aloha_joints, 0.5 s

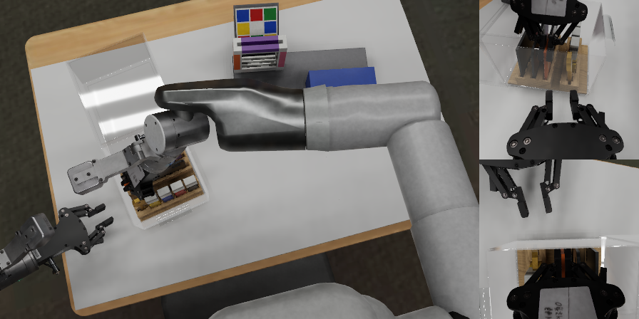R joints 78 5 -94 -82 45 48 34, 366 172 82, -2 48 -88, 99 15 6, 4. L joints -83 80 135 -93 -63 -38 -40, 324 235 66, 30 -89 -34, -95 -32 0, 22. Camera 116 32 1058, 24 -7 -97, -27 -96 0
[-1.442, 1.393, 2.360, -1.623, -1.098, -0.666, -0.706, 0.31, 1.353, 0.093, -1.636, -1.428, 0.784, 0.834, 0.587, 0.06]

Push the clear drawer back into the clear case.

[-1.442, 1.393, 2.360, -1.623, -1.098, -0.666, -0.706, 0.32, 1.364, 0.107, -1.628, -1.454, 0.793, 0.853, 0.584, 0.27]
